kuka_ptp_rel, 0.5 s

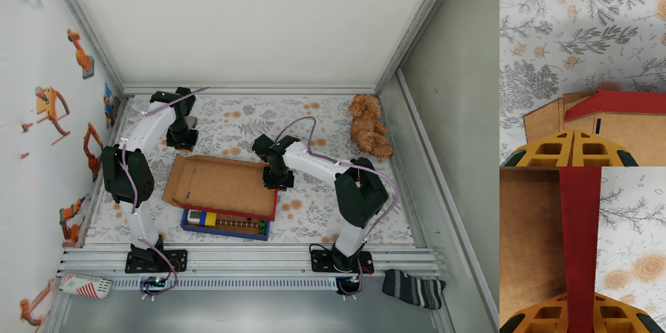R joints 43 102 74 -63 1 50, 237 -98 75, 0 -2 -100, -14 -99 2, 8. L joints -16 111 101 -80 -1 -9, 357 220 136, 1 -1 -100, -10 -100 1, 0. Camera -179 -1 946, 50 0 -87, 0 -100 0

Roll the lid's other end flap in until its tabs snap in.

R: PTP_REL {A1 0.03, A2 -0.05, A3 0.07, A4 -0.12, A5 0.00, A6 0.03}
R: GRIP(0.0)
L: PTP_REL {A1 0.34, A2 3.25, A3 4.72, A4 -1.42, A5 0.00, A6 0.33}
L: GRIP(0.4)
